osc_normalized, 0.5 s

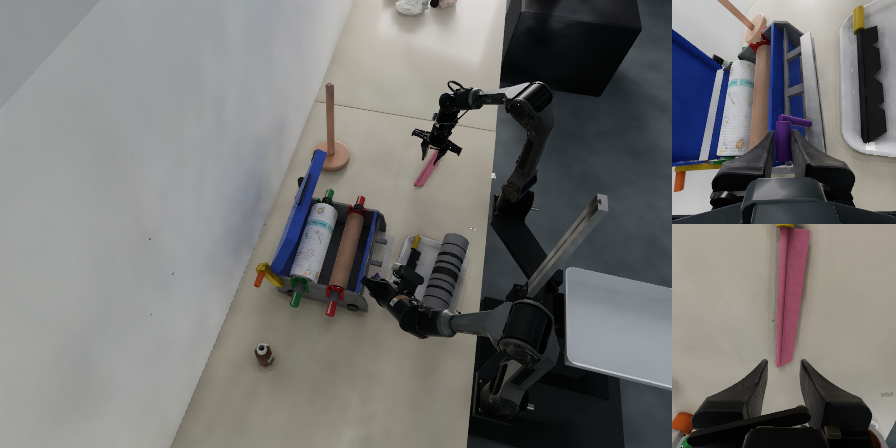R 263 -404 80, 10 18 -98, -96 26 -6, 33. L 344 102 125, 51 -62 -60, -77 0 -64, 16. Camera 316 639 1234, 13 -52 -84, -97 -25 0

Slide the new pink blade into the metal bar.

[-0.083, -0.373, -0.023, -0.044, -0.039, -0.034, 0.33, 0.000, 0.000, 0.000, 0.000, 0.000, 0.000, 0.81]
